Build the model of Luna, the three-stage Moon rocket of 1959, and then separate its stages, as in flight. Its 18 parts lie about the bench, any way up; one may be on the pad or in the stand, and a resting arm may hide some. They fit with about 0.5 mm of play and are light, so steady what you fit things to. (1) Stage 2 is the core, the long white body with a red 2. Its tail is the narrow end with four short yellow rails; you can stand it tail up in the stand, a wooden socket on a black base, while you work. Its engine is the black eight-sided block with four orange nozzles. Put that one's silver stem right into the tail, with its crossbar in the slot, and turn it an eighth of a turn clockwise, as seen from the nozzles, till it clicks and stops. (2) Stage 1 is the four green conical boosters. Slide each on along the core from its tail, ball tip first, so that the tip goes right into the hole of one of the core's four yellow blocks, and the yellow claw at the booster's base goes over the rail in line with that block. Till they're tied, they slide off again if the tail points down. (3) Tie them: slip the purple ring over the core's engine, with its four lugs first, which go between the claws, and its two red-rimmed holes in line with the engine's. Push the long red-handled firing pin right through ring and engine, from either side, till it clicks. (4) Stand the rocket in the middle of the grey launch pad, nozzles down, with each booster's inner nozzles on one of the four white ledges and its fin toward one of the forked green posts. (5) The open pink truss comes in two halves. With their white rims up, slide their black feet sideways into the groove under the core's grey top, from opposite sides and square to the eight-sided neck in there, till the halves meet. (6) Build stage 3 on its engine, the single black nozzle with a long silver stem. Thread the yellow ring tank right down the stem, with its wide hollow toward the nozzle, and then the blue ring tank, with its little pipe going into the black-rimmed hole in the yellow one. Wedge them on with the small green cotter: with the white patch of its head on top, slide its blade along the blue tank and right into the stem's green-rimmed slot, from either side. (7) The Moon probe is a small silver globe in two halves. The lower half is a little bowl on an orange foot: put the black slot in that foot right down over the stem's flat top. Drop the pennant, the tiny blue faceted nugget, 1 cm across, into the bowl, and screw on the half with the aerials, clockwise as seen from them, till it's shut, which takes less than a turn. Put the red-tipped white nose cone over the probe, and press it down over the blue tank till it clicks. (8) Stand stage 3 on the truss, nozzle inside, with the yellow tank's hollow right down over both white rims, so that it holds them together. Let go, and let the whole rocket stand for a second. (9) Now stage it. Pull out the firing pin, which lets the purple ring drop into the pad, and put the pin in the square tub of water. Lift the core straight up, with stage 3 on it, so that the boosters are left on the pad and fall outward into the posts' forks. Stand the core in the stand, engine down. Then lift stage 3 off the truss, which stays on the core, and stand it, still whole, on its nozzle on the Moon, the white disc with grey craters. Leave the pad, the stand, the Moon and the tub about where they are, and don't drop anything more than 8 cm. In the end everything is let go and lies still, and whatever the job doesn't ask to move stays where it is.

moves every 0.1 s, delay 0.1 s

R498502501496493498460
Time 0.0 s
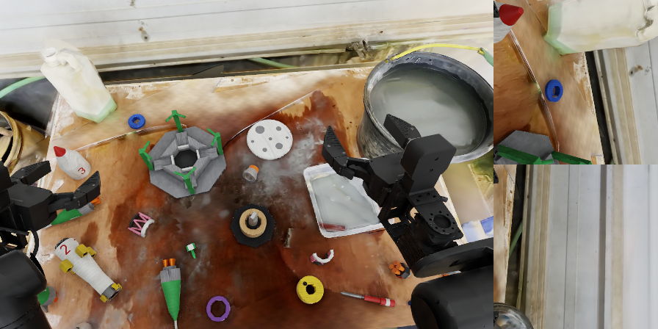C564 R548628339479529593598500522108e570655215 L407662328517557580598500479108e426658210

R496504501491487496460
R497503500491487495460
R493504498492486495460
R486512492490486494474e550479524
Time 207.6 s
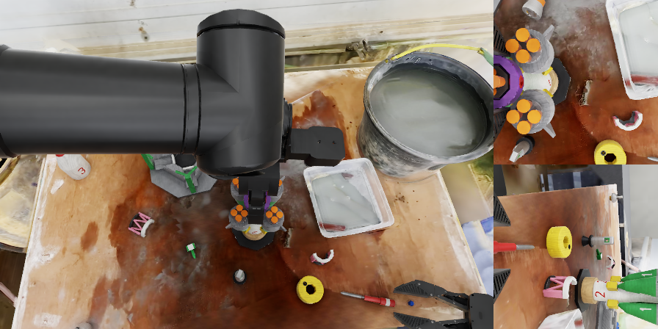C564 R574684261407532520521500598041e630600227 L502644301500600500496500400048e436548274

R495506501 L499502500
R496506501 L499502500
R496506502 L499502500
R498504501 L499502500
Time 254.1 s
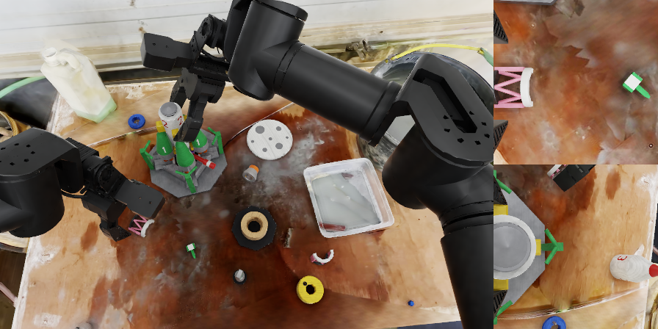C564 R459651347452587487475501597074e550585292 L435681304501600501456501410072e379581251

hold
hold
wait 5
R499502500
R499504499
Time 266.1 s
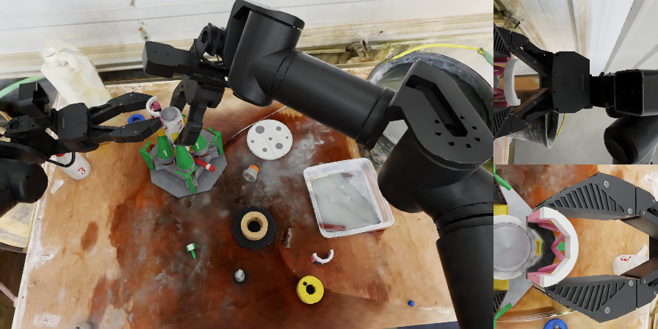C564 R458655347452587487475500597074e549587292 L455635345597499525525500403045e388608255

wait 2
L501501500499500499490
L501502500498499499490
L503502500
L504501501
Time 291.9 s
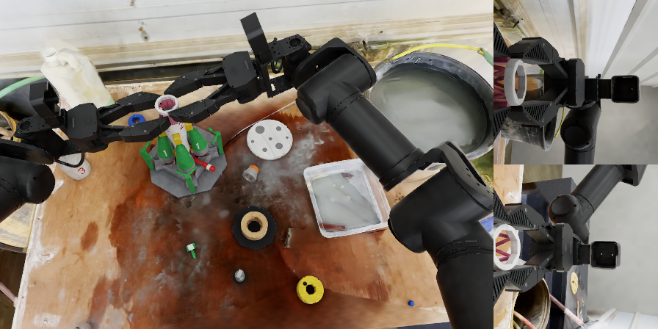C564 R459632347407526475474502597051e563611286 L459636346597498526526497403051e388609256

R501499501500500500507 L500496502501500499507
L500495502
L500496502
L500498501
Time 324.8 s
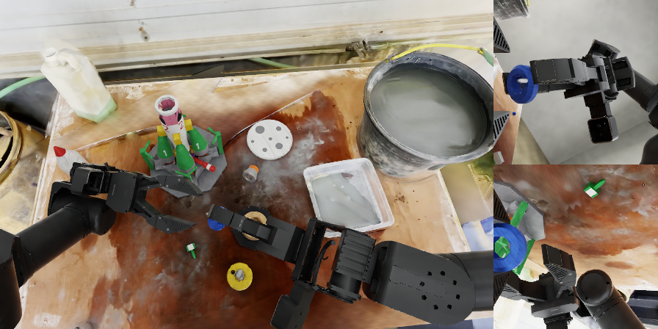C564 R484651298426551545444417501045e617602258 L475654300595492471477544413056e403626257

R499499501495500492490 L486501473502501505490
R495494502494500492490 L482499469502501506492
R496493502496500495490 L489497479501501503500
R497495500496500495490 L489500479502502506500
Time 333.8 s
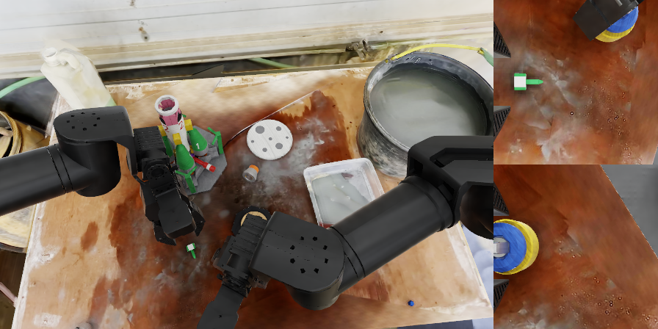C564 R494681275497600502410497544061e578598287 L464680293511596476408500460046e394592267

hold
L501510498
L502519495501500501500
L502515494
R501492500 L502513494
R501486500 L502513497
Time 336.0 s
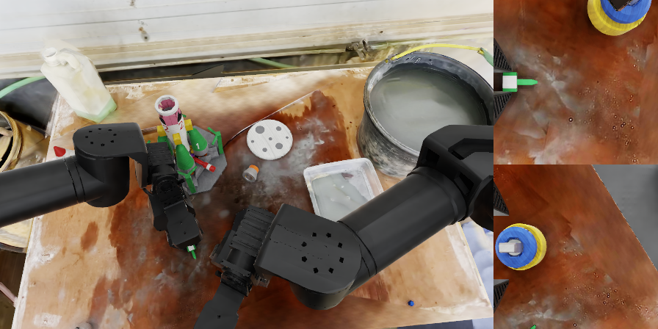C564 R494671275497600503410496544061e579594288 L465690292510597477408500460018e396595267

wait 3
R501501499497505505520 L500488500
R502502499493509511520 L500477500
R504504498491510513516 L504476500501495500490
R504504498491510513507 L508482497501489500490
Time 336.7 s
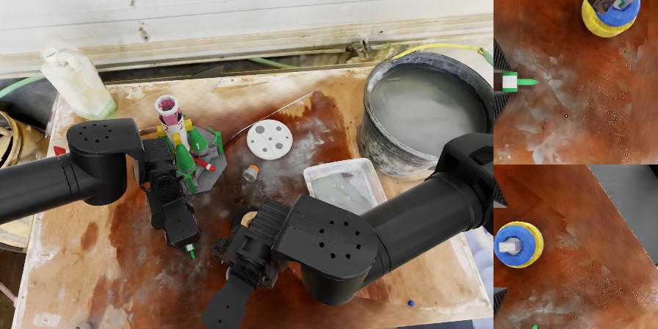C564 R495671275488599497415491551077e587597284 L465685291510597476409499458018e394594266

R504504497491511513500 L511488491500486499490
R504503498491511513500 L514490490500484499490
R504503498491510513500 L514491489500483500490
R505504499491511513500 L514491489500484500490
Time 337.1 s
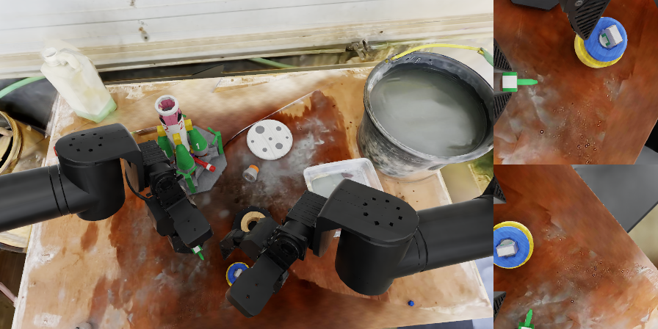C564 R495672274468594487425483564081e602604273 L470681288515597479421499439019e391592264

R506505500491511513500 L513492490500485499490
R505505500491511513500 L512492492500487499490
R505505500491511512500 L510493492500488500490e499495500
R506505500491511512500 L509495493500489500490
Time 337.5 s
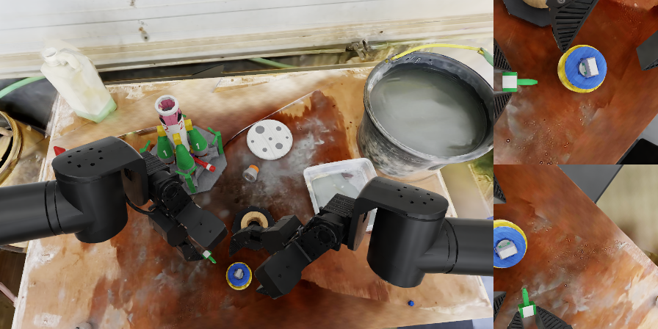C564 R496673274448583481439479577081e613605261 L475678284520596482436499423019e389591262

R506505500491511512500 L508495494501491500490
R507506500491511512500 L509494494500491500490
R506506499491510512500 L509495493500490500490
R506507499492510511500 L510495494500491499490
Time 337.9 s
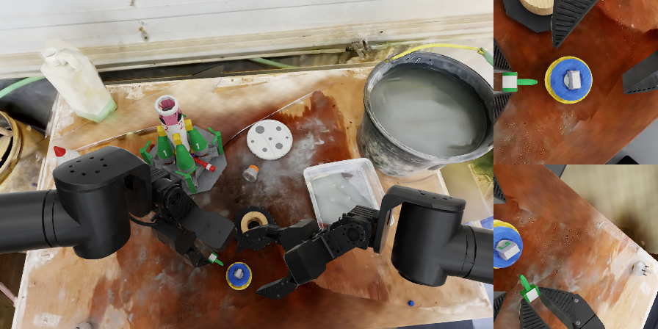C564 R497673274431569480455480587081e620604252 L478676282522597486449499414019e389591263

R505506499495507507500 L507496494500495499490
R505506497494507507500 L503498498
R503504499492509511500
R506507498490510512500
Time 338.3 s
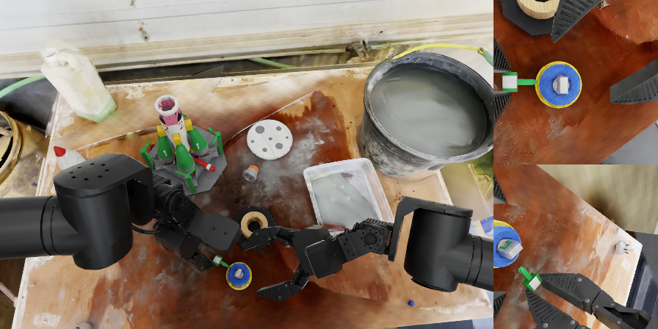C564 R498673275420557483468483593081e623604247 L480675281523596488454500411019e390592263

R507508498490510512500
R506508498491510512500
R505508497491510512500
R504507496490510512500
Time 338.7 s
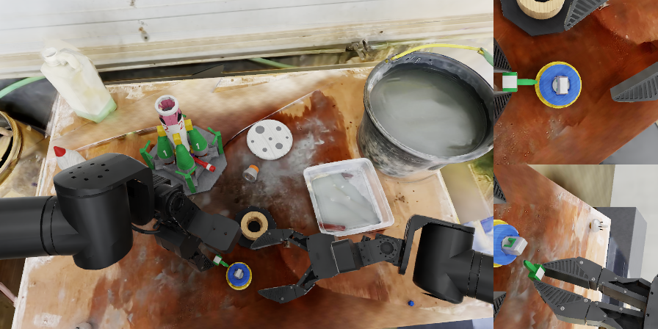C564 R500674275409539489485491598081e623607243 L480675281524596488454500411019e390592263

R504507496490510513500
R502507497494506507500
R501507496497501501500
hold
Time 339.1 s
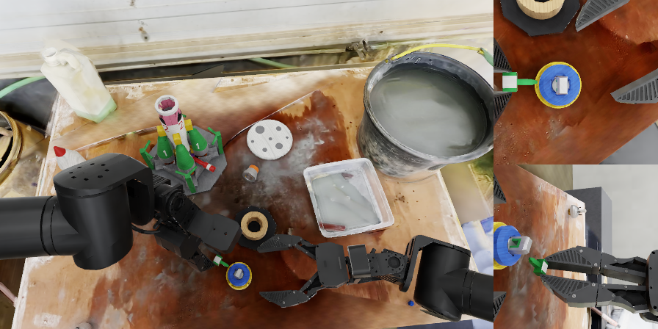C564 R502676275404526496496501600081e622611240 L480675281524596488454500411019e390592263

hold
hold
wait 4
R491507500501500500500
R483513500502500499500
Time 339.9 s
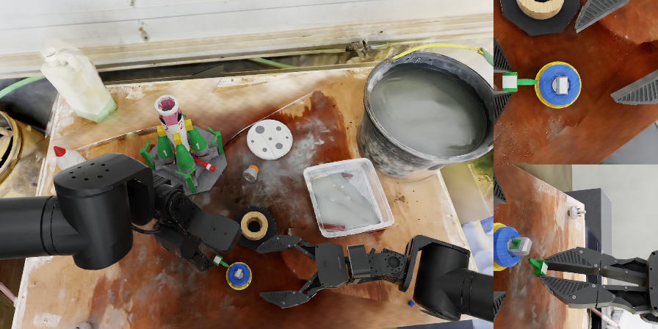C564 R501677275404526496495500600081e622612241 L480675281524596488454500411019e390592263

R486509498
R490508498
R490511499
R490511498
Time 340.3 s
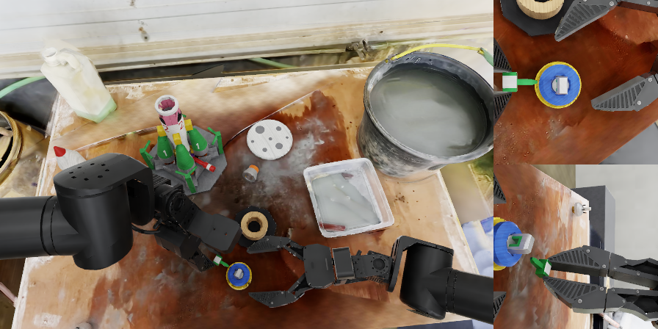C564 R496681275404527496496499600081e619616242 L480675281524596488454500411019e390592263

R492509497
R494508498
R494507498
R495507498
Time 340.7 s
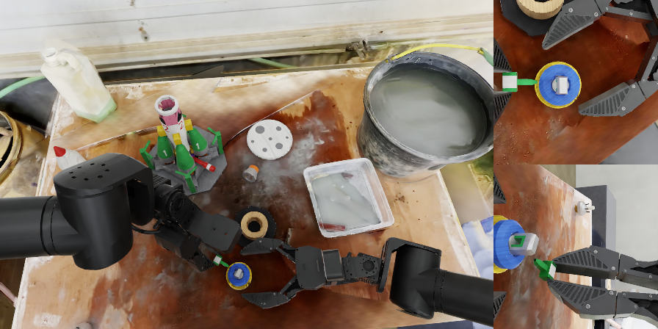C564 R492684275404527496495499600081e616619243 L480675281524596488454500411019e390592263

R495506497
R496506498
R497505498
R497504498
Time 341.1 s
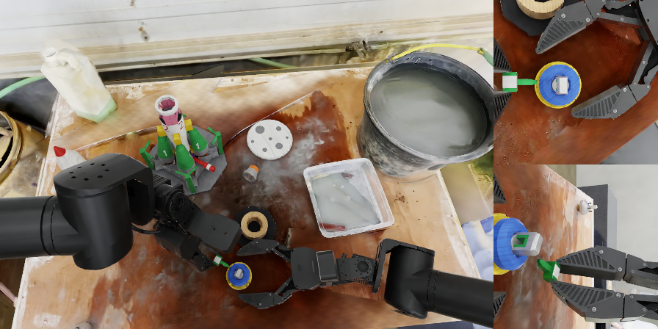C564 R490686274404527496495499600081e615621244 L480675281524596488454500411019e390592263

R498502498
R499502498
R500502498500500500460
R500501498500500500460
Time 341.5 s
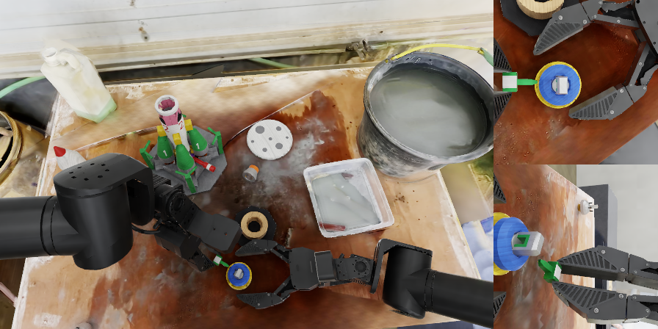C564 R490686274404527496496499600078e614622244 L480675281524596488454500411019e390592263

R500501498500500500460
R500500498500500500460
R500500498500500500460
R500500498500500500460
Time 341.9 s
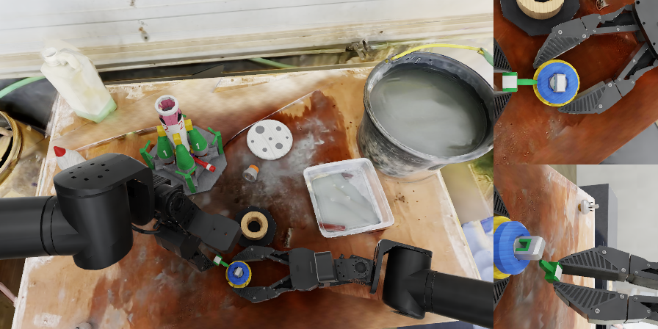C564 R490686274404527496496499600055e614622244 L480675281524596488454500411019e390592263

R501500499500500500460
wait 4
L503501498
L505502496
L505502495
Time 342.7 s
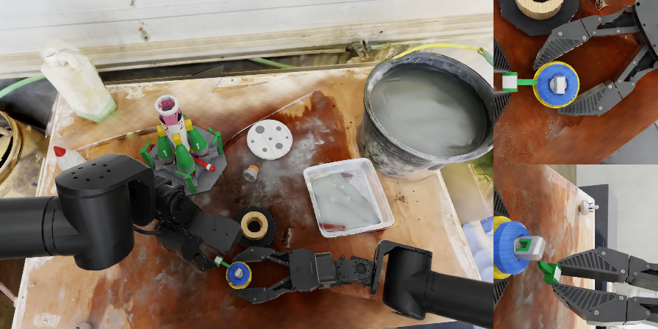C564 R490686274404527496496499600055e615622244 L481675280524596488454500411019e390592263

L505502496500499499490
L505503496
L504503496
L503501497
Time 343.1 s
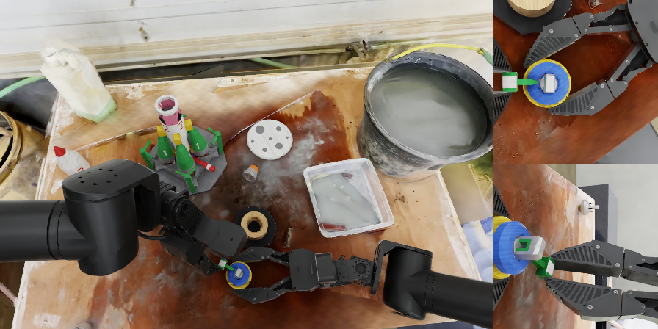C564 R490686274404527496496499600055e615622244 L483676279524596488455500411019e391593264

hold
hold
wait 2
L502500499
L504500498
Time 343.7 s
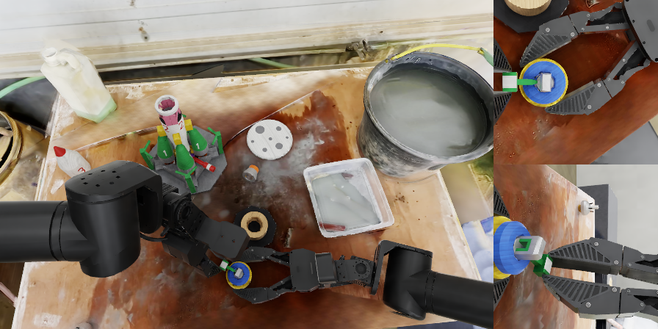C564 R490686274404527496496499600055e615622244 L484676278524596488455500411019e392593264

L505500497
L506500496
L506500496
L506500496
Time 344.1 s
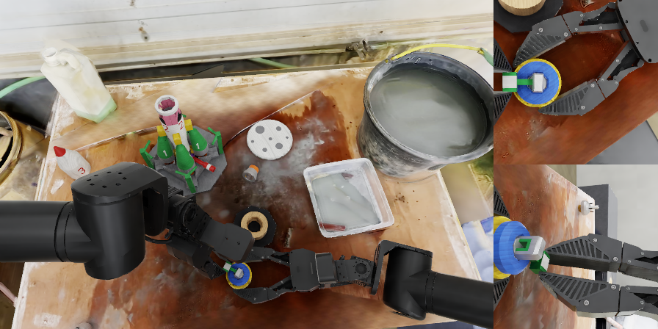C564 R490686274404527496496499600055e615622244 L485676278524596488456500410019e393594265

L505500497
L507500495
L509500494
L508500495
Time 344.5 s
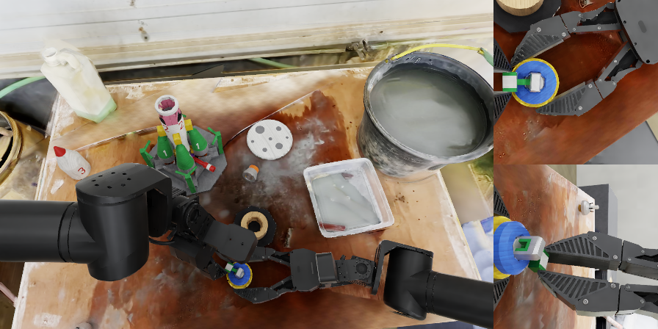C564 R490686274404527496496499600055e615622244 L487676277524596488456500410019e394594266

L503500498
L505500497
L504500498
L502500498
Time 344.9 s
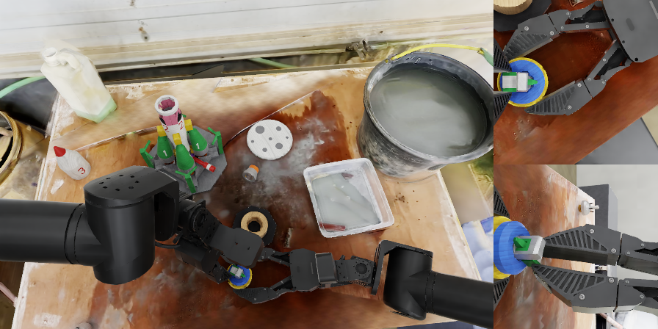C564 R490686274404527496496499600055e615622244 L489676276524596488456500410019e396595267

L502500498
L502500498
L502500498
L502500499
L502500499
L502500498
L502500498
L502500499
L502500499
L502500498
L502500498
L502500499
R499500500500500500518 L501500499
R499500500500500500518 L500500500
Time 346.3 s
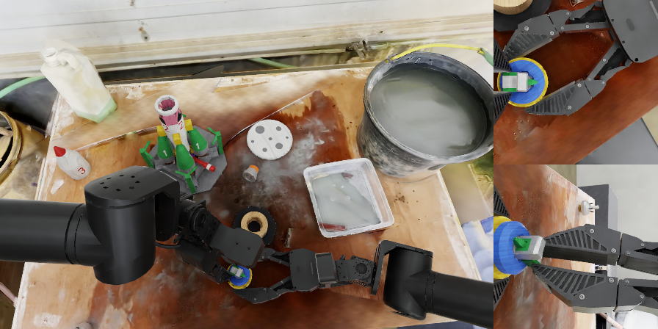C564 R490686274404527496496499600055e615621244 L489676276524596488456500410019e396595267

R506493500500500500515 L499500500500501499518
R514485501500500500507 L498500502500500500518
R519482502 L496490503500499500515
R519481503 L495481503500499500507
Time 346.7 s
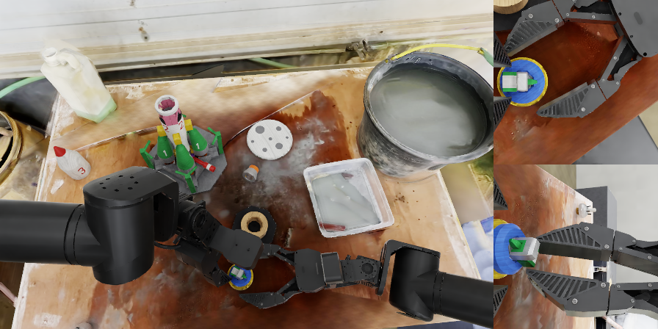C564 R493683273404527496495500600071e617618243 L489676275525596487455500411031e395595267

R519481502 L495475505
R519481502 L495474505
R511488502 L497484505
R504495502 L498494504
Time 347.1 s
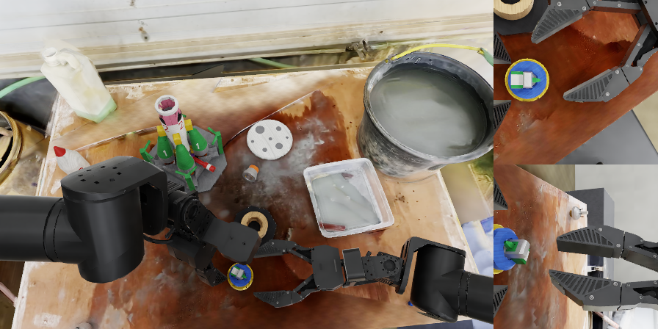C564 R500677274404527496495499600071e622612241 L488667276525596487455500411035e394591266

R500498502 L498499502
R501499502 L498499502
R501499502 L498500502
R501499502 L498500502
R501499502 L498500501
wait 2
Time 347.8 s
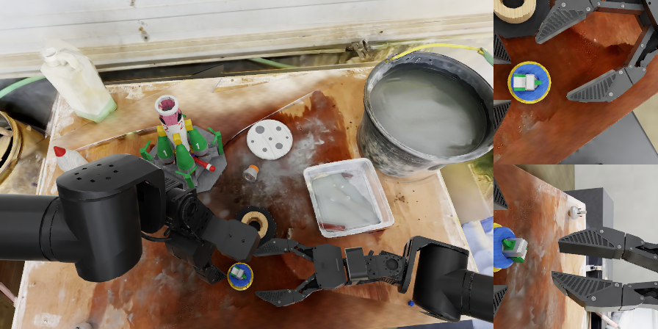C564 R500676274404527496495499600071e622611241 L488666276525596488455501411035e393590266

hold
hold
R504491508505497496491 L498487508499499492527
R507482515511494491491 L496474517498497484527
R506480521513494490493 L486475522499496483520
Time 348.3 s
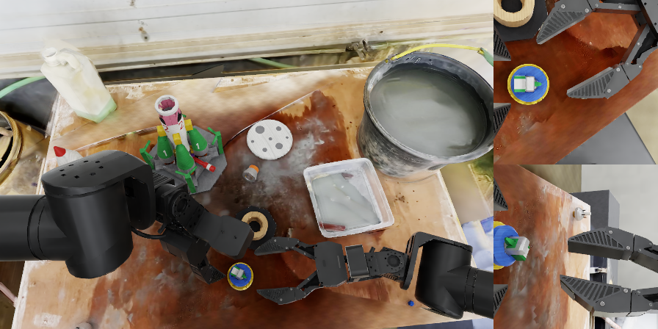C564 R502675276405531494492495600068e623609241 L487663278533594487456503410048e389590262

R503485520511495491500 L478481519500497485508
R501491516508496492500 L478486515501497488500
R500492515507496493500 L474493510501499492500
R501494516508496492500 L469498505501501494500
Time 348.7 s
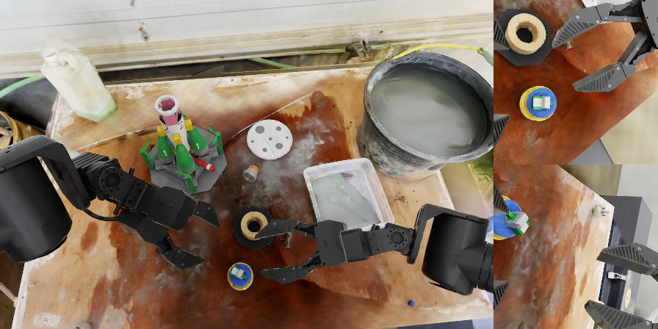C564 R503670283410544493484483597063e625603243 L479655285551585490460513409062e376591246

R501494517508496492500 L464500505501500494500
R499494511505498495500 L477501502501500496500
R498495511505498495500 L477505497500501498500
R498497512507497492500 L472508492500503499500
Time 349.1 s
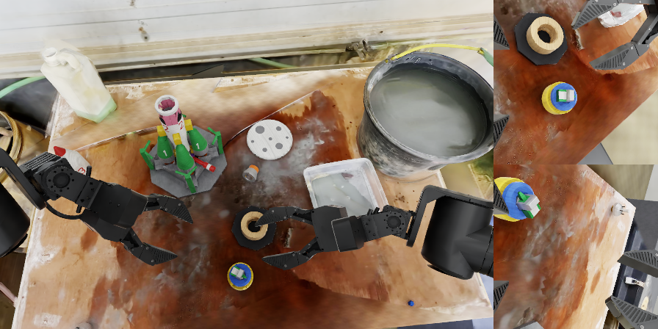C564 R504669289416553494478476595063e625601245 L467655286556582491460518410062e370591234

R498495516508496492500 L464511493500502500500
R497495510505497495500 L478507494
R497497511505498495500 L479508491500502500500
R498499512506497493500 L474510486500505501500
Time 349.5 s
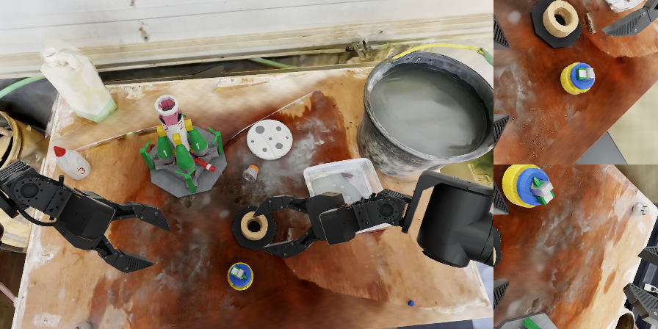C564 R504668294422562496472471591063e623600248 L456657283556582490457519412062e368591226

R497497514507497492500 L468513485499504502500
R497496510505498494500 L480509490
R496496509505498494500 L480509488499503501500
R497499512507497492500 L476511483499506502500
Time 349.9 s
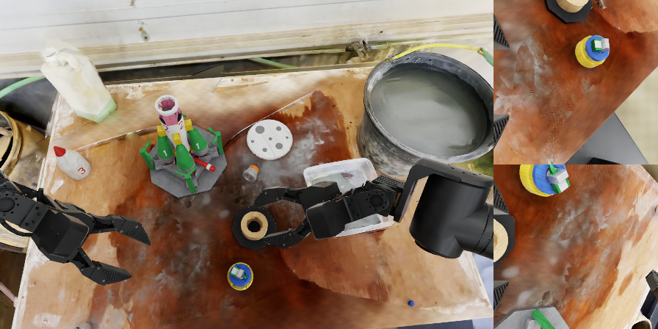C564 R504668299429570499466467588063e622600251 L446661277554583486452517414062e367590220

R496498514507496492500 L471514482498505502500
R496498509505498495500 L481510487498503501500
R497499509505498495500 L480510486498503502500
R498501511506497492500 L476511482498505503500
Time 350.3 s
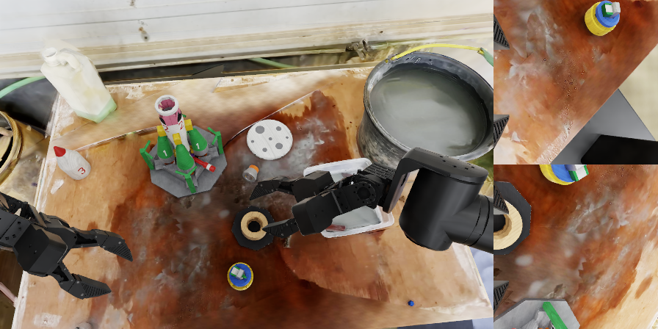C564 R504668304436577504460463584063e619601256 L436665271551584481445515418062e366590215

R496500513506497491500 L472513479498505503500
R495498507504498494500 L482509486498504502500
R496499507504498494500 L482508485498504502500
R497501510506497492500 L478510481498506503500
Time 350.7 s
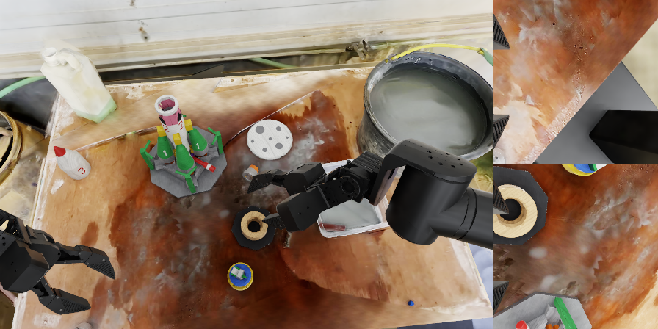C564 R504668309445583508454462580063e616601260 L427669264546586476439510421062e366589212

R495501512507497491500 L473512477497506504500
R496500507504498494500e491506509 L482508485497504502500
R496500506504498495500e491506509 L482509485497504502500
R497502509505498493500 L478512480497506503500
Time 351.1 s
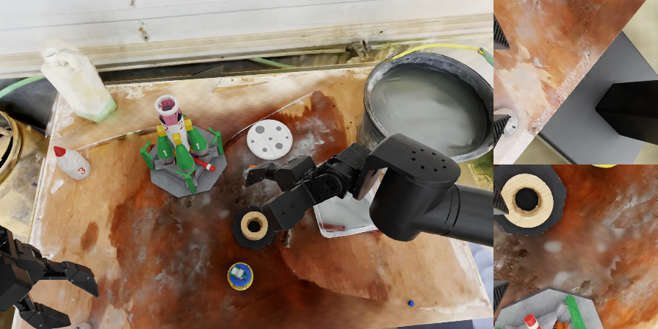C564 R503669314454588514447461576063e611602265 L418673256540586470433505426062e366589209

R496503509506497491500 L474514477497506503500
R496501507504498494500 L483509484498504502500
R496503509505497491500 L494504493
R498504516508497486500
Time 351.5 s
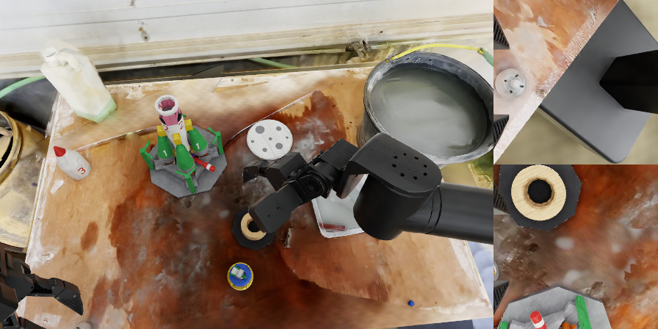C564 R503670317464591519441462571063e606603270 L411677249535587465428500430062e366589208

R494504515509496485500
R494505515509496485500
R495507513509495485500
R495507512509495484500
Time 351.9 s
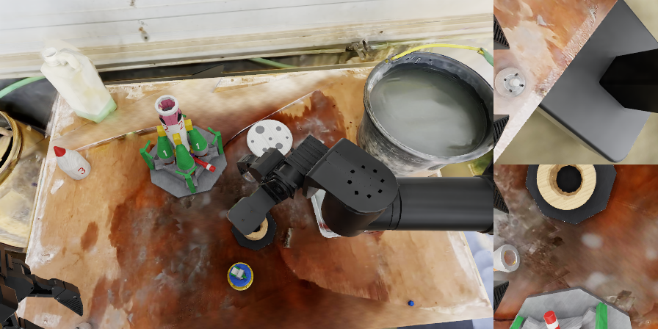C564 R502672324482594530430466563063e596601278 L411677249535587464428500431062e366589208

R495508511508496484500
R494507510508496485500
R496505506505497491500
R496505504505497491500
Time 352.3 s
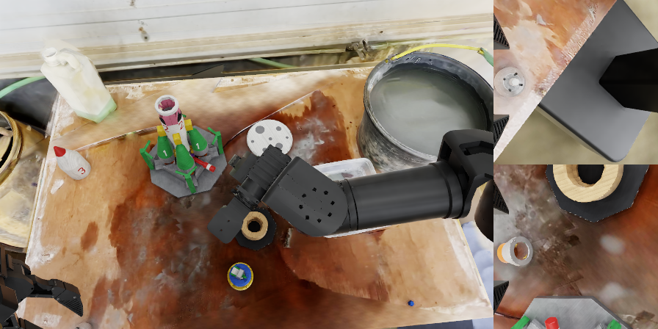C564 R501674328500591541421475556063e583599285 L411677249535587464428500431062e366589208

R498505506506498490500
R495506503505497490500e478501507
R498504502503498494500
R496505501502498495500
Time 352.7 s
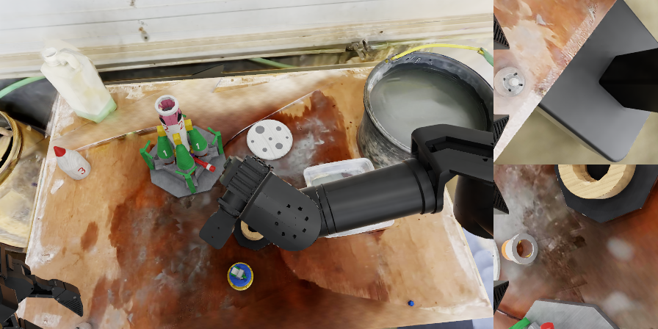C564 R500676330510587548417481552063e576598288 L411677249535587464428500431062e366589208

R497506501503498492500
R495506502505497491500
R496505502504497492500
R498503500502498496500e488494504
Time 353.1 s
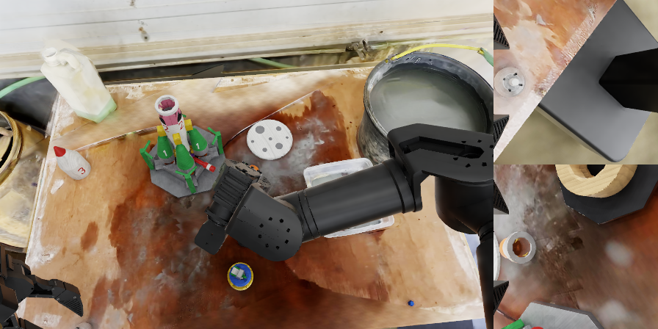C564 R499678331518584552414488549063e569598289 L411677249535587464428500431062e366589208

Re495494502
hold
R498500499
R498500498
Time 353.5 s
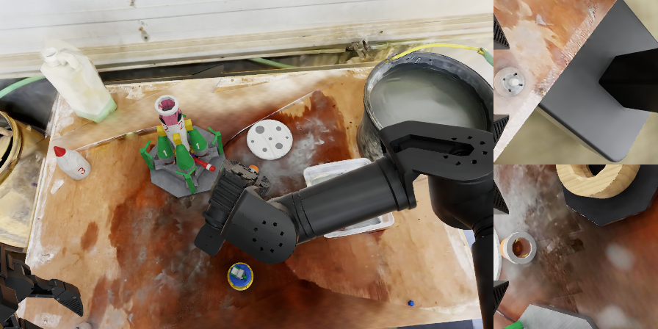C564 R500679332519582554413489548063e567597290 L411677249535587464428500431062e366589208

R498500499
hold
hold
hold
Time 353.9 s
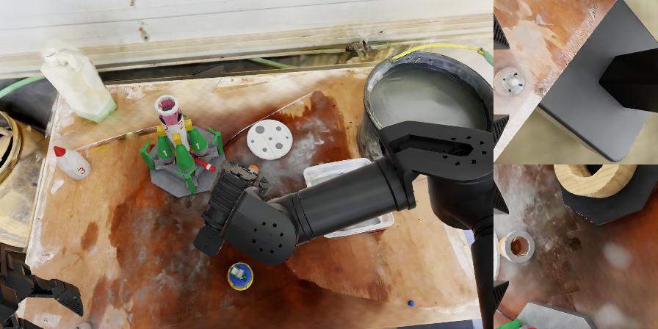C564 R499679331519582554413489548063e567597290 L411677249535587464428500431062e366589208

hold
R502507504
R503513507500500501500
R505515506499500501500
R505510503
R504508503
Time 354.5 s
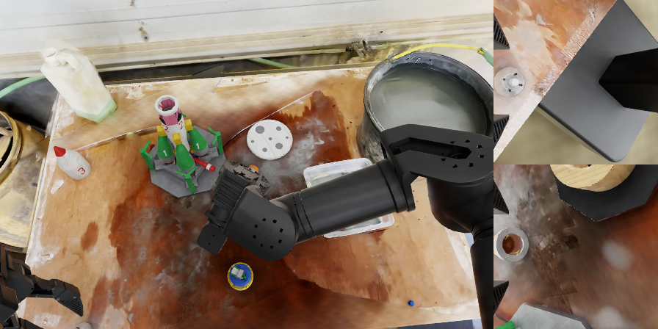C564 R499682333517583554413488547063e568599289 L411677249535587464428500431062e366589208

R502508503
R503509503
R502509502
R502509502
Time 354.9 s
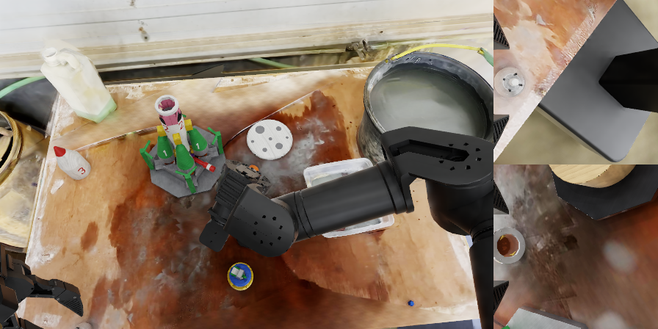C564 R500685335517583554413487547063e568600289 L411677249535587464428500431062e366589208

R501507501
R501505500
R500504500
R501503500500499500460
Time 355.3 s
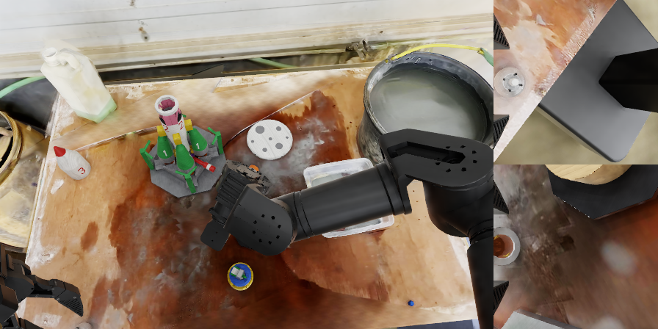C564 R500687336517583554413487547063e568601289 L411677249535587464428500431062e366589208

R501502500500500500460
R502502499500500500460
R501501500500500500465
R501501500500500500466
